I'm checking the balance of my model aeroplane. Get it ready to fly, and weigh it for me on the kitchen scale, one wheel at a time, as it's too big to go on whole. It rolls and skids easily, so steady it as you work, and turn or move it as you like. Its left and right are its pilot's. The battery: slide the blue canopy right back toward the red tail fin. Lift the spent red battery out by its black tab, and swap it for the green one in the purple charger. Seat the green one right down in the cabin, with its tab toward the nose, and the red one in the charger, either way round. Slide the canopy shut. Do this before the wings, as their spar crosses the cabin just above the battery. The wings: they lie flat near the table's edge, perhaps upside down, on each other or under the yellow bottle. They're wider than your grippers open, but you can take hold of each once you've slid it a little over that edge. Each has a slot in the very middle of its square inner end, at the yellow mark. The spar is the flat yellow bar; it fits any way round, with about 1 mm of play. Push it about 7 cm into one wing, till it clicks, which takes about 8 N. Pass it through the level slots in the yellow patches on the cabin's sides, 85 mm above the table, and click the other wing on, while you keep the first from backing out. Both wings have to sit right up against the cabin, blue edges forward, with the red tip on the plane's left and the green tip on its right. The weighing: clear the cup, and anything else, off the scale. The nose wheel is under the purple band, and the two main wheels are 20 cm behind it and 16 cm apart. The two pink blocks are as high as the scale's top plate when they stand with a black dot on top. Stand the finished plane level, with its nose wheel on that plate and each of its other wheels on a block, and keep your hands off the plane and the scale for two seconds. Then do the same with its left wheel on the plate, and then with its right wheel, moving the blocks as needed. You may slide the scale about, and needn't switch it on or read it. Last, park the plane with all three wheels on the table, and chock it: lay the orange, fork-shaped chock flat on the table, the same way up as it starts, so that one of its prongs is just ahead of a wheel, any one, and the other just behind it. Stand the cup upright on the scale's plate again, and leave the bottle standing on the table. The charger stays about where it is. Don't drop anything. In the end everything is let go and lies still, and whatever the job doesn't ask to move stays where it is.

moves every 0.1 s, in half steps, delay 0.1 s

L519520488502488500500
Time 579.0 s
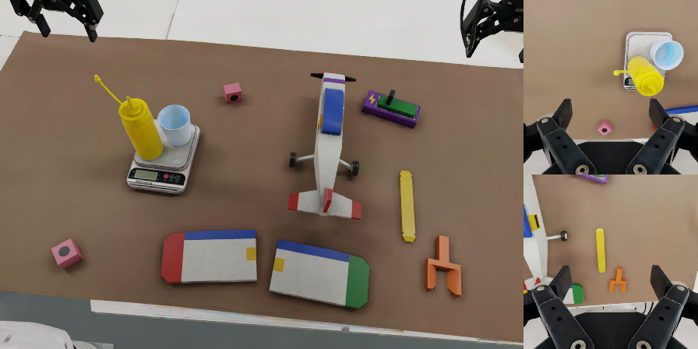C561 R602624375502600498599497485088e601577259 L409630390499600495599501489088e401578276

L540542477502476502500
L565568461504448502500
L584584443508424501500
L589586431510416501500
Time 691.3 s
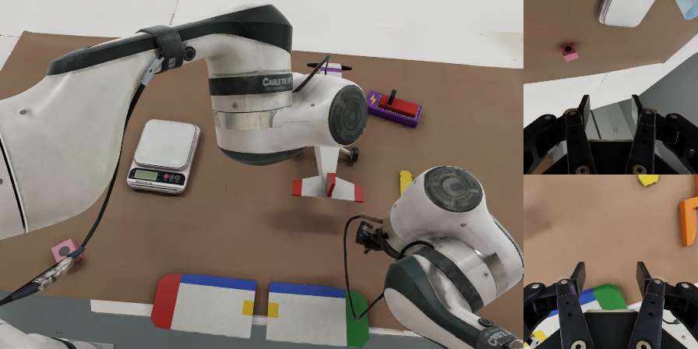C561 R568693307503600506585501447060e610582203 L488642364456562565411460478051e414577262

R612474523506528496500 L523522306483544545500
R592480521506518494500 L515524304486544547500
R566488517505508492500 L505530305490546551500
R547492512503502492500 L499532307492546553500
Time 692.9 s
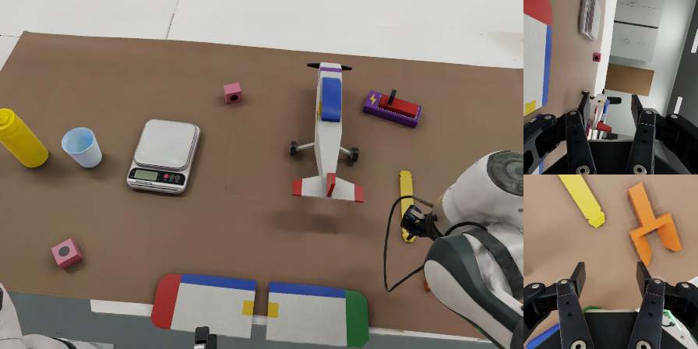C561 R584689311506599508577500437060e607585195 L476680266499507600488401507051e430584250

L446700500514524525500
L451674514512516519500
L467626517509510513500
L483586513507508508500
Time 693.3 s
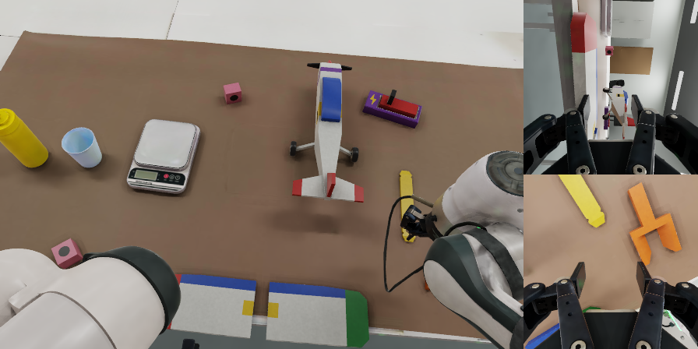C561 R584689311506599508577500437060e607585195 L466707268508502600498400502051e458602255

L500546504504506504500
L512522493
L517508489
L519504486
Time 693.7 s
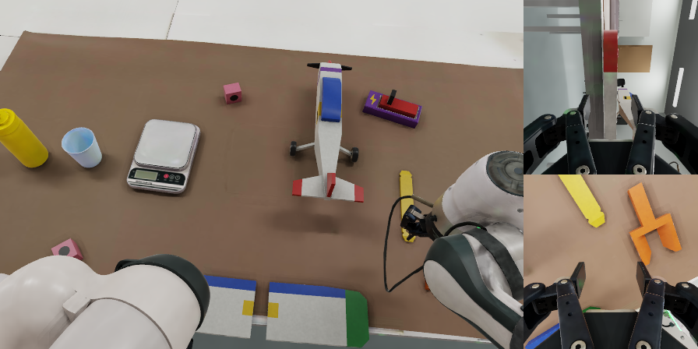C561 R584689311507599508577500437060e607585195 L463712270508501600499400501051e465609256

L519504486
L519504488
L515506489
L510506493
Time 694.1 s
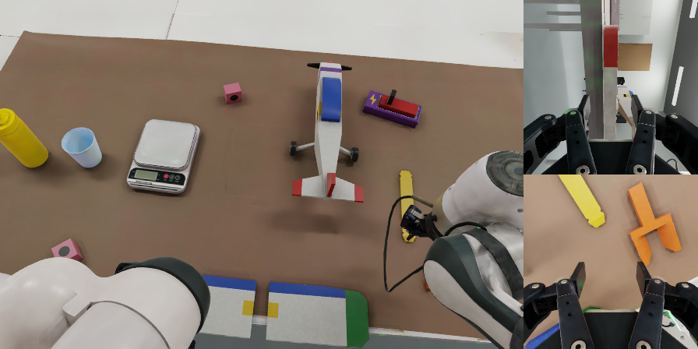C561 R584689311507599508577500437060e607585195 L465712269510500600498400501051e465609255

L506504498
L502504500
L498504502
L498504502
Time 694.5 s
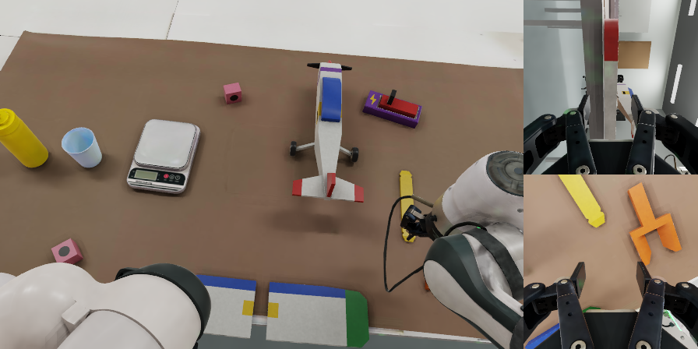C561 R584689311507599508577500437060e607585195 L466712268511500599499400500051e465610253

L498504502
L498504500
hold
hold
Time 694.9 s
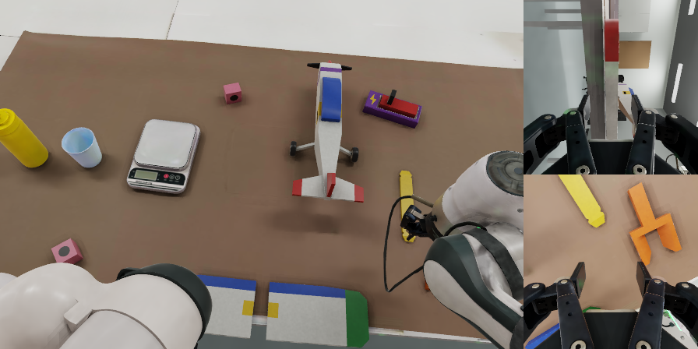C561 R584689311507599508577500437060e607585195 L466713268511500599500400500051e465610253

hold
hold
hold
L502500524
L504500546
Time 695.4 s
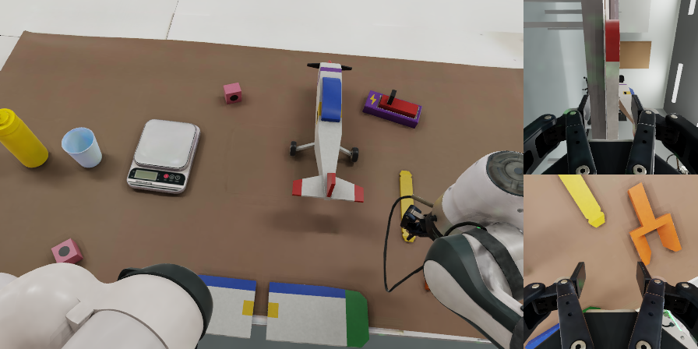C561 R584689311507599508577500437060e607585195 L466713268510500599500400500051e465610255

L503500562
L498498572
L495494567
L494492555
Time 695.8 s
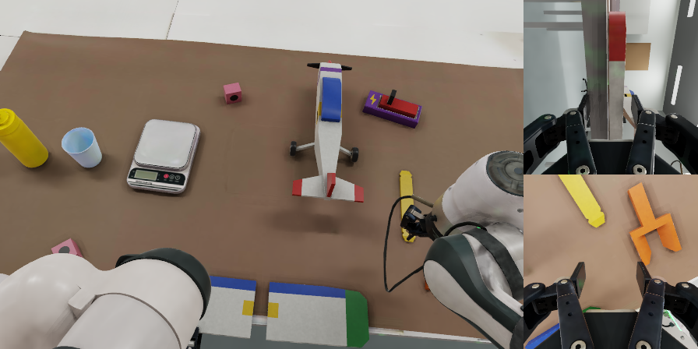C561 R584689311507599508577500437060e607585195 L467714277509499600499400499051e466611259

L495490535
L496488520
L499486510
L499486508
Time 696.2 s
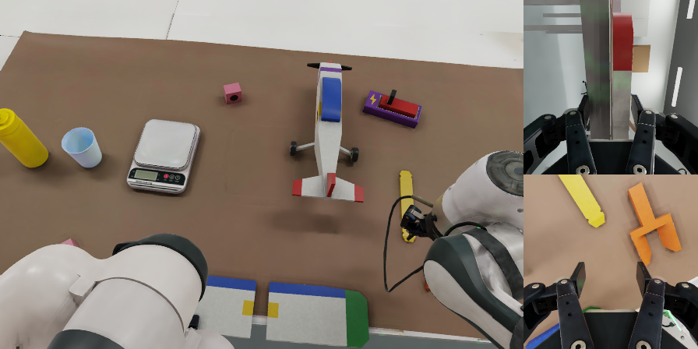C561 R584689311507599508577500437060e607585195 L467715280508500600500400500051e465610262

L501482508
L504482506
L508484501500502498460
L508490497502502498460
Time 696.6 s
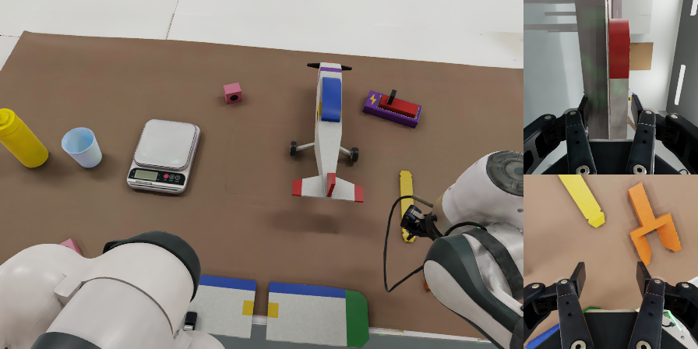C561 R584689311507599508577500436060e607585195 L466714281510501600501400501049e463607261

L506496496500500498460
L502502496500500500468
L498506498500498500484
L496506498500498500484
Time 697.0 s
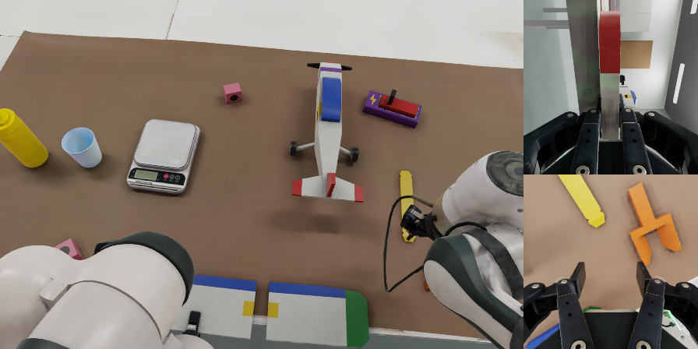C561 R584689311506599508577500436060e607585195 L467712281511500599500400500017e461605260

L496506500500498500484
L496504500
L496504500
L496504500
L496504500
L496504500
L496504500
L496504500
L496504500
L496504500
L496504500
L496504500
L498504500
L498504500
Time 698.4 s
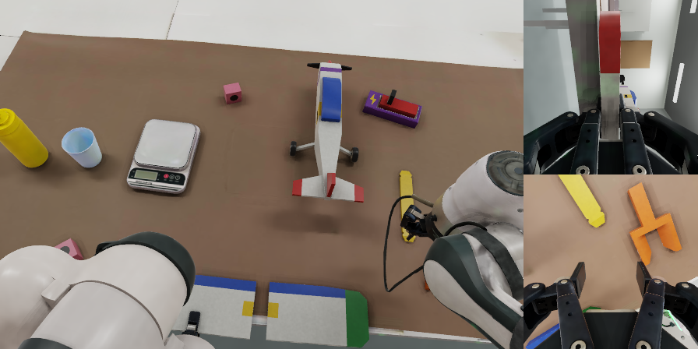C561 R584689311506599508577500436060e607585196 L467712281511500599500400500017e462605260

L498504500
L498504500
L498504500
L498504498
R504510522500494502500 L498482496
R507518544498488502500 L497458492
R516534583494468502500 L510432495
R525550616488448503500 L524406500500498500490
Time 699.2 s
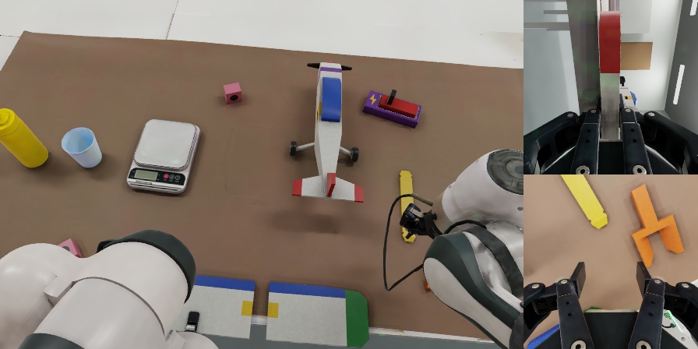C561 R584690314504600509580502440060e607583202 L466712280509502600500400502017e460604262

R535562638484432501500 L562380523504492502490
R540570651484424499500 L594360543506486502490
R539570643486434497500 L627364562506474502490
R534564630490444497500 L654374572504464500490
